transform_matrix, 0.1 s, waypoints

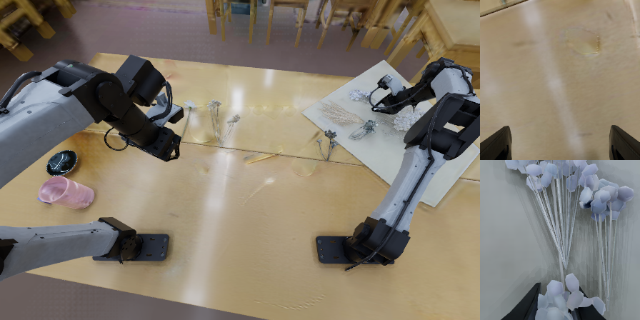R 522 -537 18, 40 28 -87, 61 -80 3, 20. L 225 205 179, 15 -7 -99, -42 -91 0, 69. Camera -32 2 617, 46 1 -89, 1 -100 -1
right matrix: 0.688 0.605 0.401 0.522 0.539 -0.796 0.277 -0.537 0.487 0.026 -0.873 0.018; gripper: 0.020
left matrix: 0.895 -0.420 0.150 0.225 -0.414 -0.907 -0.072 0.205 0.166 0.003 -0.986 0.179; gripper: 0.069

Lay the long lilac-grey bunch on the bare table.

right matrix: 0.689 0.605 0.399 0.512 0.538 -0.796 0.277 -0.537 0.485 0.024 -0.874 0.078; gripper: 0.000
left matrix: 0.902 -0.407 0.145 0.226 -0.402 -0.913 -0.063 0.206 0.158 -0.002 -0.987 0.180
